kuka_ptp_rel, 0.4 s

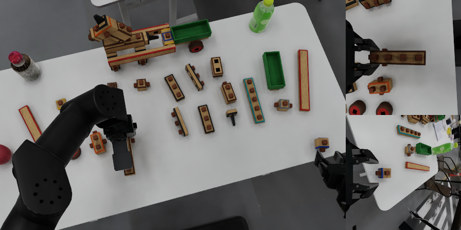R joints 24 -86 50 -114 -83 -33 -37, 272 -451 56, 68 -19 -70, -27 -96 -1, 50. L joints -83 15 -126 -50 -27 -46 -35, 493 140 53, 2 1 -100, 5 100 1, 31. Camera 239 46 1045, 27 -7 -96, -25 -97 0

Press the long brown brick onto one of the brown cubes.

R: GRIP(50.0)
L: PTP_REL {A1 0.25, A2 0.02, A3 0.54, A4 1.33, A5 0.93, A6 -0.79, A7 -0.09}
L: GRIP(0.0)
